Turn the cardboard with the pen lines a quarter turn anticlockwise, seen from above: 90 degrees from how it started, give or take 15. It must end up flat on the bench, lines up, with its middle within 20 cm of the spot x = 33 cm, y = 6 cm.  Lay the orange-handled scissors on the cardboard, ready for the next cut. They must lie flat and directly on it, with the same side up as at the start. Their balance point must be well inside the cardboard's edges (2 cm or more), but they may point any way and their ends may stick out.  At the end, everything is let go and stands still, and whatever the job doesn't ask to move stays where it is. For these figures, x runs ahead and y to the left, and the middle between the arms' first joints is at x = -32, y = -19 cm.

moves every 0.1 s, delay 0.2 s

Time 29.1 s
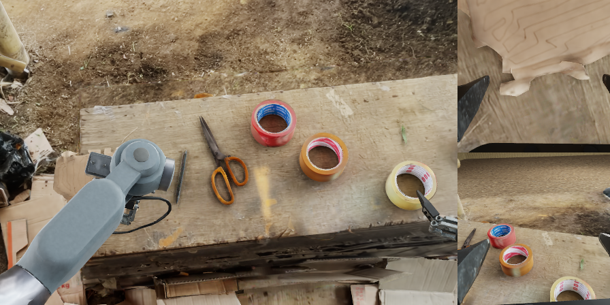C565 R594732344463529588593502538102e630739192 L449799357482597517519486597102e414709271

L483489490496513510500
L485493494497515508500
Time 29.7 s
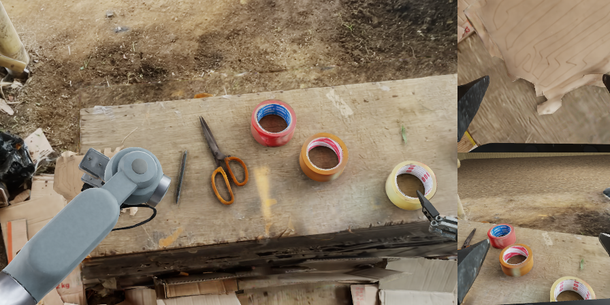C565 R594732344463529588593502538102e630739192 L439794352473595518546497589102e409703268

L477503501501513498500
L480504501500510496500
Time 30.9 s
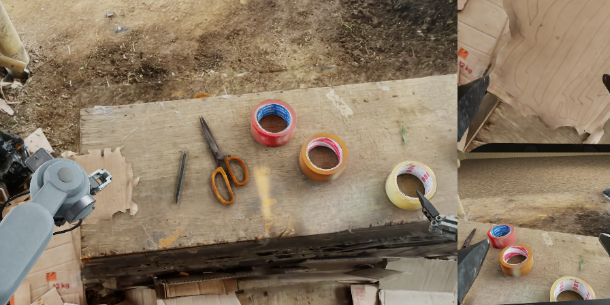C565 R594732344463529588593502538102e630739192 L424797353493597525571488569102e400698254

L496501500
hold
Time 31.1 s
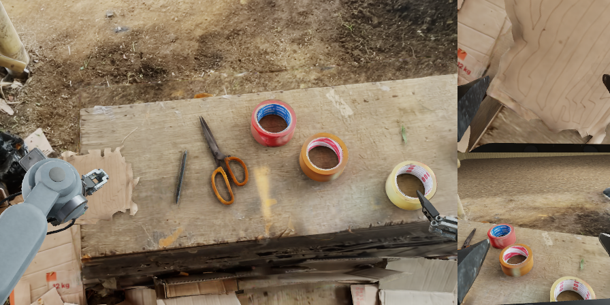C565 R594732344463529588593502538102e630739192 L423797354495597525572486568102e400699253

hold
L498501497500499500500
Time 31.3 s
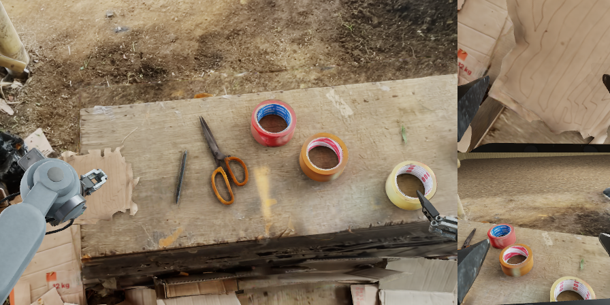C565 R594732344463529588593502538102e630739192 L423798354495597525572486568102e400699253

L497502494
L499504496
L502505499
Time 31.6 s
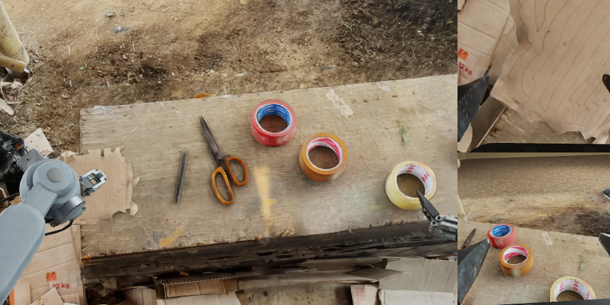C565 R594732344463529588593502538102e630739192 L422798353495597525571486569102e399699253

L503506501
L503506502
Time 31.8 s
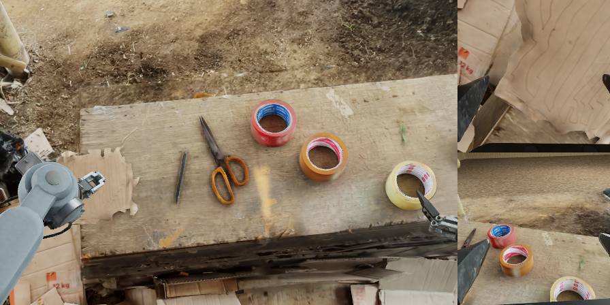C565 R594732344463529588593502538102e630739192 L422798352495597525571486569102e399699252

L513504506
L523502510e509513512
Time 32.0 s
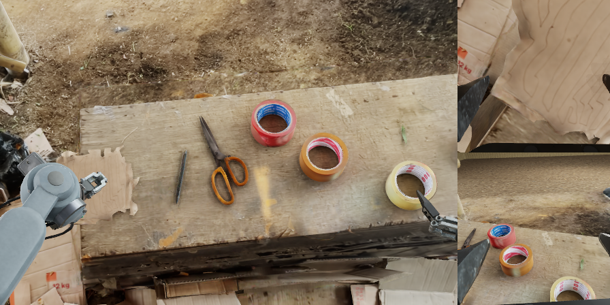C565 R594732344463529588593502538102e630739192 L423799353495597525571486569102e399699252

L531501513e512516516
L532501516
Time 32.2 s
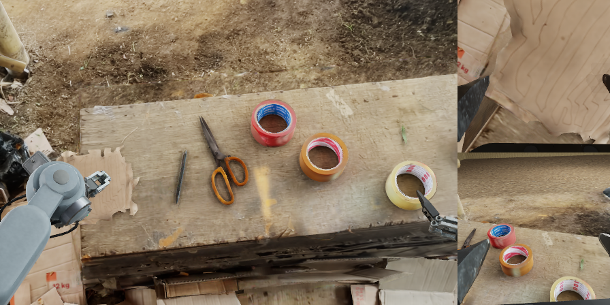C565 R594732344463529588593502538102e630739192 L424800353495597525571486569102e400700254

L530500518
L529500519
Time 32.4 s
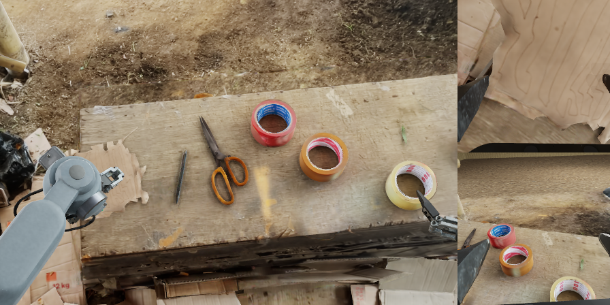C565 R594732344463529588593502538102e630739192 L432800357495597525571486569102e403704258

L527498523
L526498524e521513523
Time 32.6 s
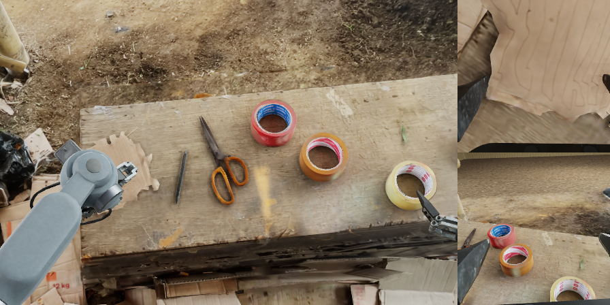C565 R594732344463529588593502538102e630739192 L439801360495597524571486569102e406705262

L524498526e523513523
L523501526
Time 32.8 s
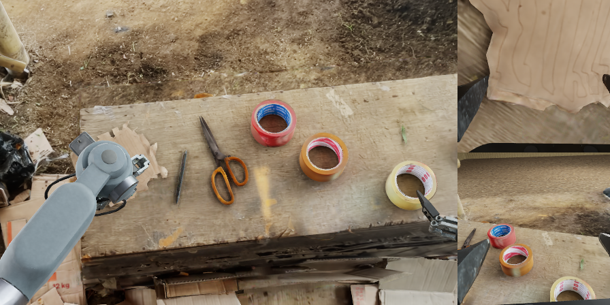C565 R594732344463529588593502538102e630739192 L445800365495597525571486569102e410707267

L512501515
L507498516
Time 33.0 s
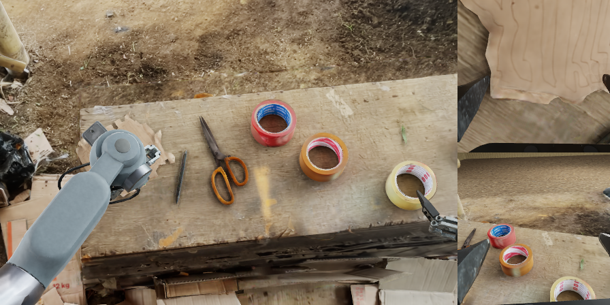C565 R594732344463529588593502538102e630739192 L449800369495597525571486569102e414709271

L508499519
L513498519
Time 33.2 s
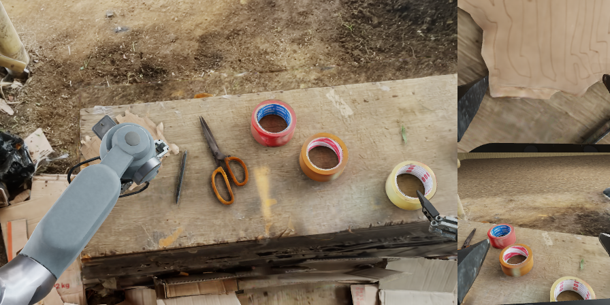C565 R594732344463529588593502538102e630739192 L453801373495597525571486569102e418710275

L507499516
L503499514
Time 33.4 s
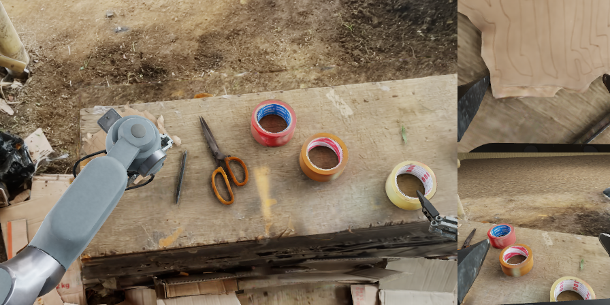C565 R594732344463529588593502538102e630739192 L456801376496597525571486569102e421711278

L503499512
L502499510
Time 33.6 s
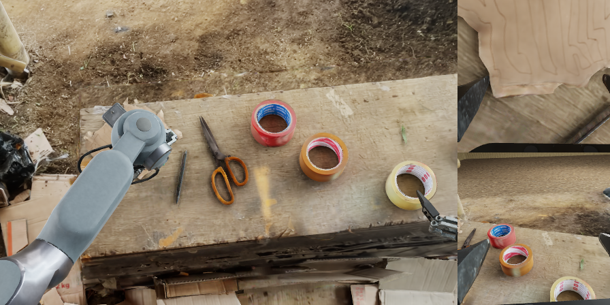C565 R594732344463529588593502538102e630739192 L458801379496597524571486569102e424711281

L501499506
L499493501
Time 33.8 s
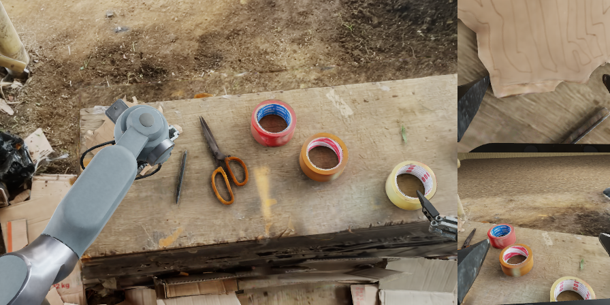C565 R594732344463529588593502538102e630739192 L459801381495597524571486569102e426711282

L498487498
L499489499
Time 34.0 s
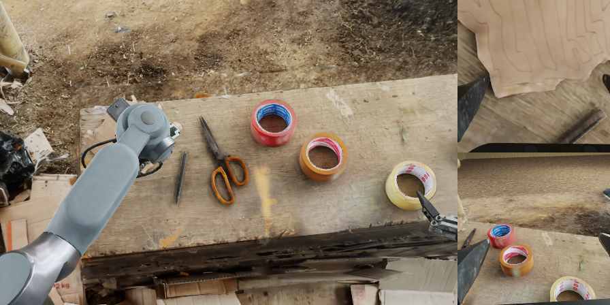C565 R594732344463529588593502538102e630739192 L459800382495597524571486569102e426711283

L501494501
hold
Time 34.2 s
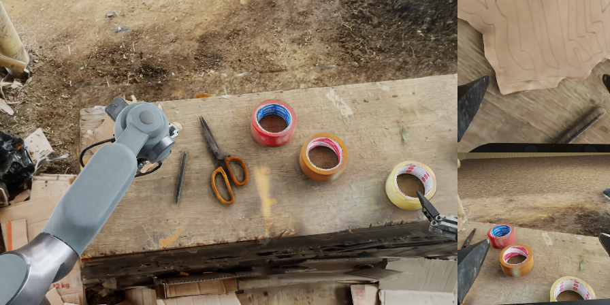C565 R594732344463529588593502538102e630739192 L458799381495597524571486569102e425710282

hold
hold
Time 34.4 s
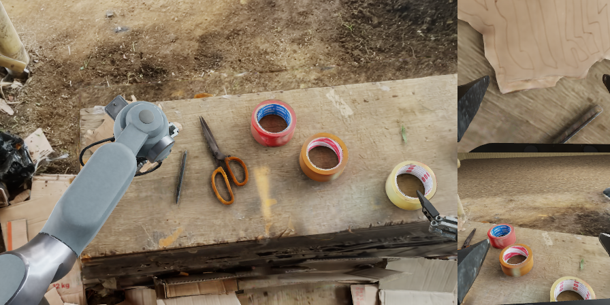C565 R594732344463529588593502538102e630739192 L459798381495597525571486569102e425710282

hold
hold
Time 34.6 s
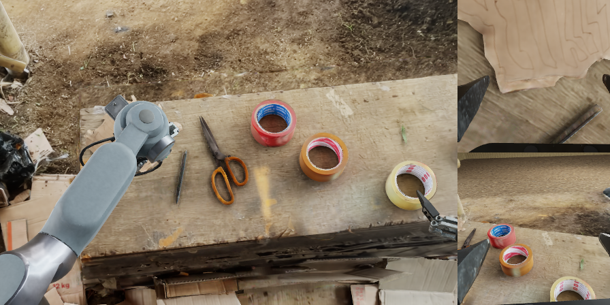C565 R594732344463529588593502538102e630739192 L459798381495597525571486569102e425710282

hold
L513493501499503501481
L526486502499506502481
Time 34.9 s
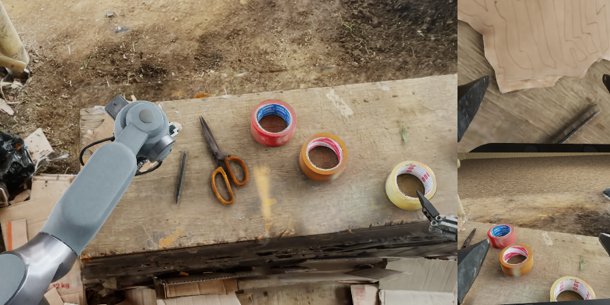C565 R594732344463529588593502538102e630739192 L459797381495597525571486569102e425710282

L524488504500506501486
L523492503499507502478
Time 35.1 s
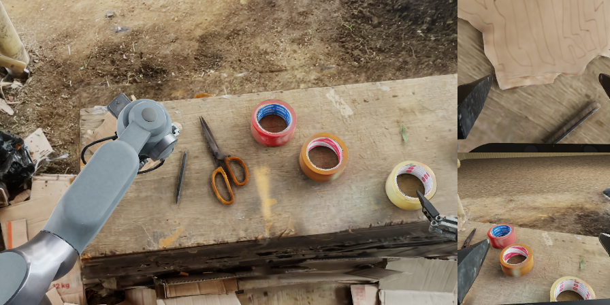C565 R594732344463529588593502538102e630739192 L461796381494597524573488568092e426709283

L527494502498508503481
L536492504498509503487
